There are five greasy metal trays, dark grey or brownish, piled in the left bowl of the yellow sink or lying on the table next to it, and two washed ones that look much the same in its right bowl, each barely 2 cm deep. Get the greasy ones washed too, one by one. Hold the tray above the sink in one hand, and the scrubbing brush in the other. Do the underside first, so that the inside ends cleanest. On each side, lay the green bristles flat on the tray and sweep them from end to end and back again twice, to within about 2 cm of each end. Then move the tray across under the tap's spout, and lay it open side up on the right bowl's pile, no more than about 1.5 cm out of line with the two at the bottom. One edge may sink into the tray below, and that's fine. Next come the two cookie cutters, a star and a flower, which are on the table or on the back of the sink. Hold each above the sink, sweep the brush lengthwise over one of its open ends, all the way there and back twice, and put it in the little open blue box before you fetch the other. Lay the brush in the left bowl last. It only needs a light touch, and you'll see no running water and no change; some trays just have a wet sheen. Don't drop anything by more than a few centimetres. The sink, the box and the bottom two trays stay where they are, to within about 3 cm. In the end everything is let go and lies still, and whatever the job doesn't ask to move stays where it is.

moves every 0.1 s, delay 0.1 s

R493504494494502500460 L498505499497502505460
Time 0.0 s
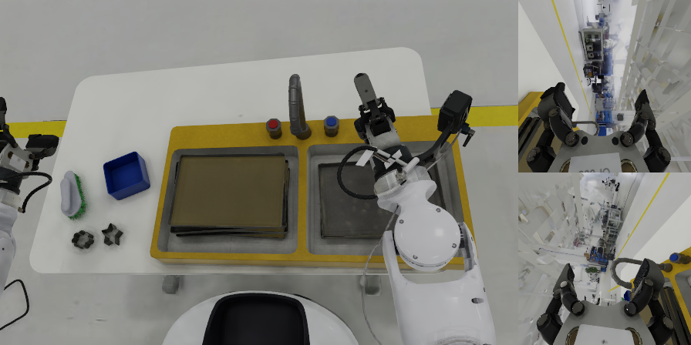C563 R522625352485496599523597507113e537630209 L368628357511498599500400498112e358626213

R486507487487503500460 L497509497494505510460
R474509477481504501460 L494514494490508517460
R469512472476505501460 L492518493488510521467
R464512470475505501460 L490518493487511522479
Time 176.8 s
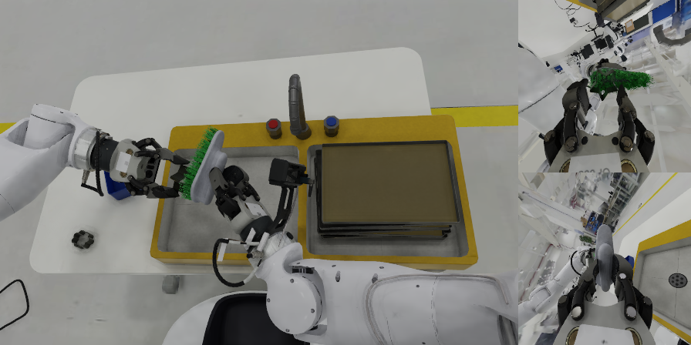C563 R458637326452494587540587528023e558599257 L443648324592522469538458583047e361604272

R503494509
R504494508
R503494507
R501496504
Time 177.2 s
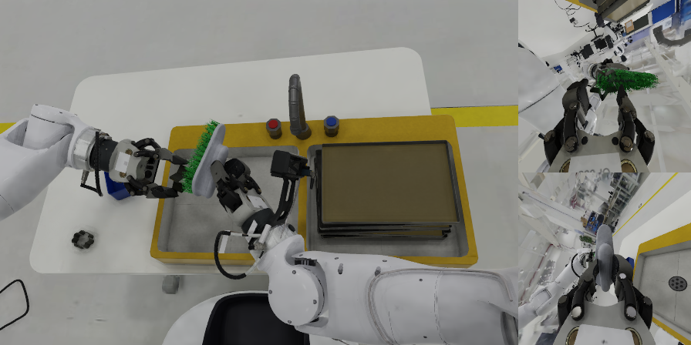C563 R459635329452494587540587528023e558598257 L443648324593522469538458583047e361604272

R501497502
R501498501
R500498501
R500498501
R500498501
R500500500
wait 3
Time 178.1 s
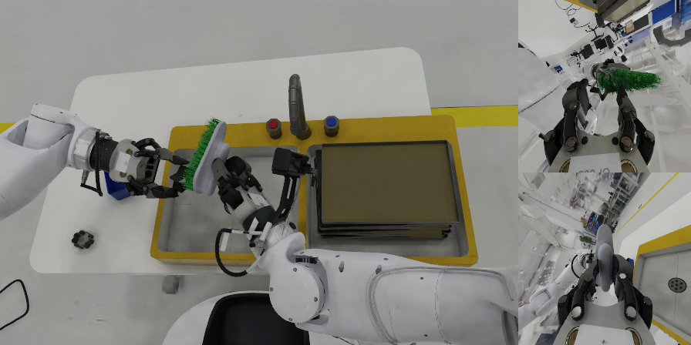C563 R459635329452494588540587528023e559597257 L443648324592522469538458583047e360603272

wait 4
R507498496 L487498504501500502500
R514497493 L474497508502500503500
R526497489 L464505516508501512500
R533495486 L464514519513502519500e485473510
R531496488 L468515520516503521500e485472509
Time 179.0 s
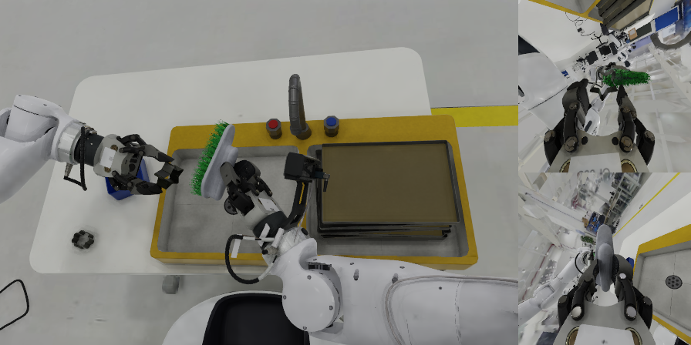C563 R466633325451493587539587529023e563595253 L432650329588537470545456577047e357598274

R525497491 L469517517516504522500
R514498495 L471517516516503522500
R506500498 L471516517515503522500
L470517516515503521500
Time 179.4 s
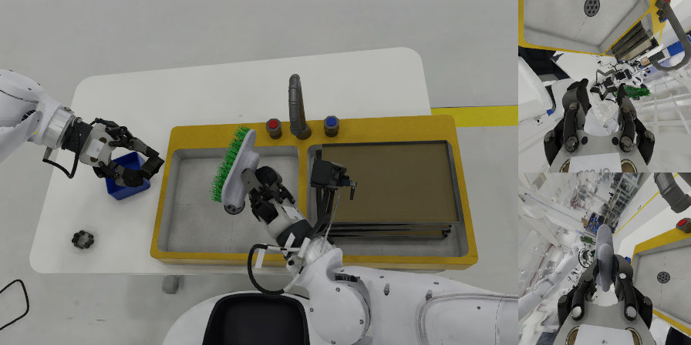C563 R472632322452493587540587528023e568592248 L419658337570568478563456564047e353590276

L471517517515503521500
L470519516515504521500e492487500
L470520516515504521500e493489500
L467522517515504522500
